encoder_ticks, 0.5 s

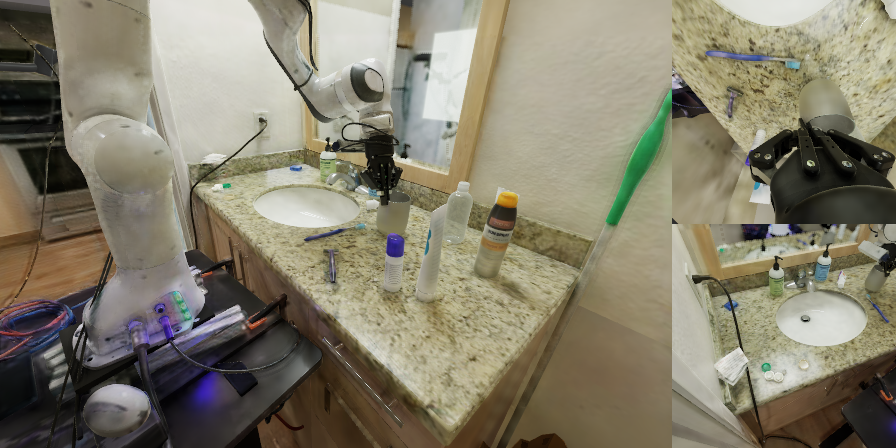R joints -1 11 -12 -123 -26 124 107, 501 -194 107, -19 -36 -91, 96 -26 -9, 5. Camera -101 -568 383, 66 60 -45, 68 -74 1
2040,2170,1911,654,1755,3455,3260,5

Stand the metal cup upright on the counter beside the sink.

2043,2191,1905,671,1747,3465,3279,0
